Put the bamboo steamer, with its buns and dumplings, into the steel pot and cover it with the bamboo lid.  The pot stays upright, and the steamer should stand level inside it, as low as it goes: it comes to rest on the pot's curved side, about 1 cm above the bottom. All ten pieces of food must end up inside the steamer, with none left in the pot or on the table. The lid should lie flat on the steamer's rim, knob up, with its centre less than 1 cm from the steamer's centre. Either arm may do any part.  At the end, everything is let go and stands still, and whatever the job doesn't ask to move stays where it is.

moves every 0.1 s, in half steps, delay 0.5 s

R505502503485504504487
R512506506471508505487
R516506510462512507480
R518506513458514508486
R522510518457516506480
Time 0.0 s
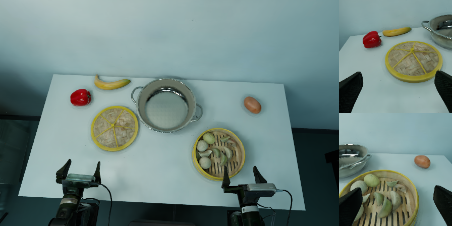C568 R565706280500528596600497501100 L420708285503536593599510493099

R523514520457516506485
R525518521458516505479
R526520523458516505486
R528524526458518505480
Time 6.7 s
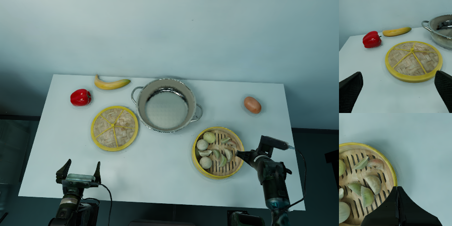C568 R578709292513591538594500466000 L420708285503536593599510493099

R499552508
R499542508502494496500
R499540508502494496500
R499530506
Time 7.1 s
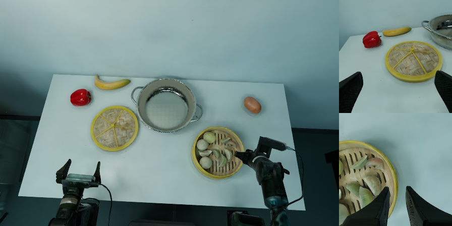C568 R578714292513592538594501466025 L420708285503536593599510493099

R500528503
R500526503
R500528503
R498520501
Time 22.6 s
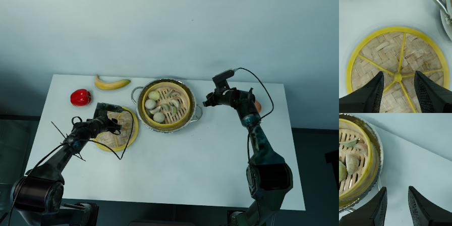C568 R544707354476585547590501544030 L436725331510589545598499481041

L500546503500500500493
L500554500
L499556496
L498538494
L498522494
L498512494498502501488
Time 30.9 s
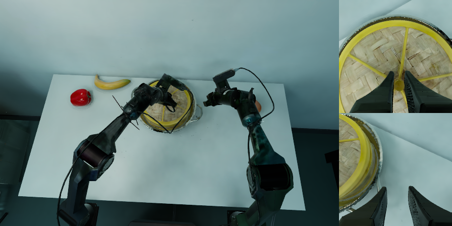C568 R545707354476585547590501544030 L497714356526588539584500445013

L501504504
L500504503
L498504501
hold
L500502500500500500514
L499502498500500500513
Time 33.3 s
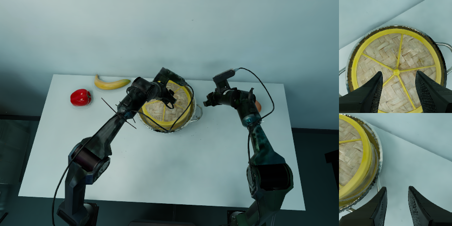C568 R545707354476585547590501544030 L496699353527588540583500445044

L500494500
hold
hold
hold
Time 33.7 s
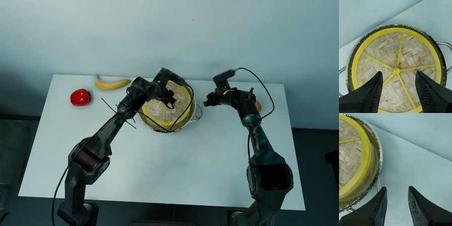C568 R545707354476585547590501544030 L495698353526588540583500445044

hold
hold
hold
hold
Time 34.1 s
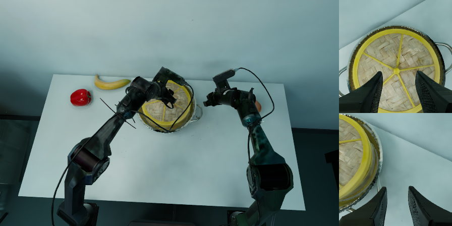C568 R545707354476585547590501544030 L495697353527588540584500445044

hold
hold
hold
hold
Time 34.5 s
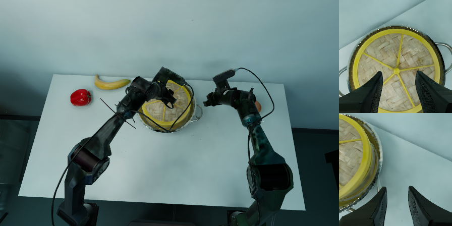C568 R545707354476585547590501544030 L495697353526588540584500445044

hold
hold
hold
hold
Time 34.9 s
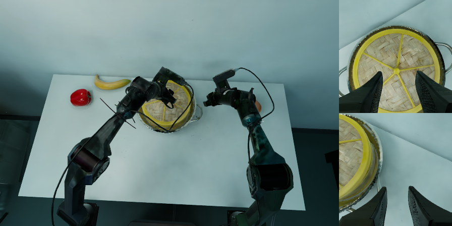C568 R545707354476585547590501544030 L495697353526588540584500445044

done
